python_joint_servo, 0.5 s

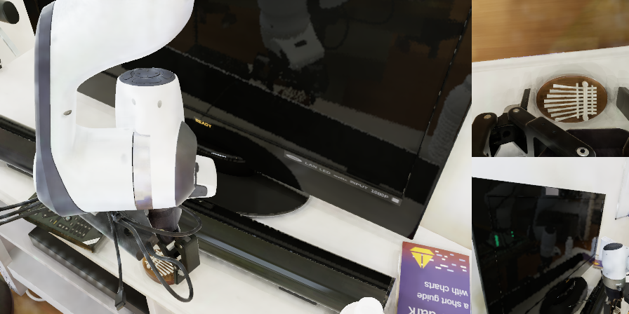R joints -15 41 1 -141 -64 171 47, 341 -36 11, -15 -9 -98, -8 99 -8, 88. Camera 91 -446 766, 49 47 -73, 70 -72 0
arm.servo_j([-0.255, 0.712, 0.019, -2.456, -1.113, 2.989, 0.813])
arm.gripper.move(0.088)

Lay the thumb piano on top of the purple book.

arm.servo_j([-0.034, 0.613, -0.305, -2.527, -1.492, 3.324, 1.087])
